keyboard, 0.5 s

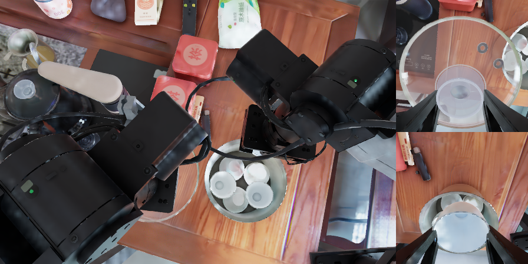R 118 451 91, -3 100 1, 98 3 -19, 54. L -74 417 32, 2 99 16, 99 0 -12, 51. Camera 630, 1 97 24, 100 -1 0

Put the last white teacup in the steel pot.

R> a4 f9 s10 k1 e1 l1 x6 L> x6
